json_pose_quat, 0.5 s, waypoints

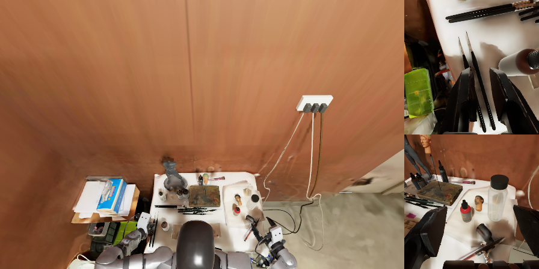R 171 -281 184, 90 37 -25, 37 -93 -6, 80. L 189 260 65, 58 -25 -77, -28 -96 10, 18. Camera -54 -10 1087, 65 1 -76, 1 -100 0
{"right": {"position": [0.171, -0.281, 0.184], "rotation": [0.138, -0.779, -0.130, -0.597], "gripper": 0.080}, "left": {"position": [0.189, 0.260, 0.065], "rotation": [0.092, 0.934, -0.118, 0.323], "gripper": 0.018}}

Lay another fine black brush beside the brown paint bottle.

{"right": {"rotation": [0.138, -0.779, -0.130, -0.598]}, "left": {"position": [0.246, 0.209, 0.087], "rotation": [0.209, 0.866, -0.376, 0.255]}}
